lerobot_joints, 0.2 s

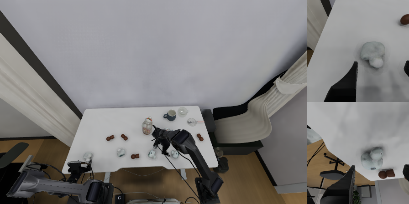R joints 39 140 -83 -13 67 -15, 259 -144 69, -26 -48 -84, 90 -44 -2, 90. L joints 84 143 -32 70 -60 21, 201 508 56, 81 3 -58, 2 -100 -3, 86. Camera -54 11 1057, 63 -3 -78, -5 -100 1
{"right_j1.pos": 38.7, "right_j2.pos": 139.9, "right_j3.pos": -82.6, "right_j4.pos": -13.4, "right_j5.pos": 67.5, "right_j6.pos": -15.4, "right_grip.pos": 90, "left_j1.pos": 84.5, "left_j2.pos": 142.7, "left_j3.pos": -32.0, "left_j4.pos": 70.1, "left_j5.pos": -59.7, "left_j6.pos": 20.9, "left_grip.pos": 86}

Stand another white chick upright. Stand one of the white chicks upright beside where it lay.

{"right_j1.pos": 38.5, "right_j2.pos": 140.4, "right_j3.pos": -83.2, "right_j4.pos": -13.3, "right_j5.pos": 68.8, "right_j6.pos": -15.5, "right_grip.pos": 91, "left_j1.pos": 84.6, "left_j2.pos": 142.7, "left_j3.pos": -32.0, "left_j4.pos": 70.4, "left_j5.pos": -59.8, "left_j6.pos": 20.7, "left_grip.pos": 87}
